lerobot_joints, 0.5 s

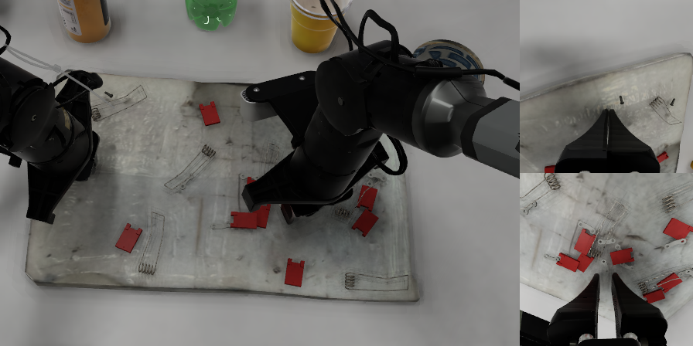R joints 33 114 -70 9 50 4, 293 -80 41, -3 14 -99, 41 -90 -14, 13. L joints -26 108 -57 4 26 -105, 341 142 27, 25 -12 -96, 94 -22 27, 0. Camera -3 4 710, 44 -6 -89, 0 -100 7
{"right_j1.pos": 32.9, "right_j2.pos": 114.1, "right_j3.pos": -69.7, "right_j4.pos": 8.9, "right_j5.pos": 49.6, "right_j6.pos": 3.7, "right_grip.pos": 13, "left_j1.pos": -26.4, "left_j2.pos": 108.5, "left_j3.pos": -57.4, "left_j4.pos": 3.7, "left_j5.pos": 26.2, "left_j6.pos": -104.9, "left_grip.pos": 0}

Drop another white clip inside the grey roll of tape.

{"right_j1.pos": 32.4, "right_j2.pos": 114.2, "right_j3.pos": -69.5, "right_j4.pos": 9.5, "right_j5.pos": 49.0, "right_j6.pos": 4.4, "right_grip.pos": 14, "left_j1.pos": -26.1, "left_j2.pos": 109.7, "left_j3.pos": -56.2, "left_j4.pos": 3.6, "left_j5.pos": 26.0, "left_j6.pos": -104.6, "left_grip.pos": 0}
